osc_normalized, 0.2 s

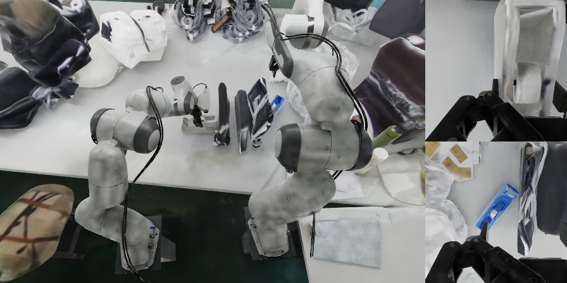R 522 -408 438, 0 0 -100, 7 100 0, 85. L 571 -28 74, -3 -26 -97, -100 8 1, 61. Camera -182 -46 1159, 49 -3 -87, -9 -100 -2

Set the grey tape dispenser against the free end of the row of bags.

[0.000, 0.000, 0.000, 0.000, 0.000, 0.000, -0.95, -0.006, -0.079, 0.002, 0.000, 0.000, 0.000, 0.51]
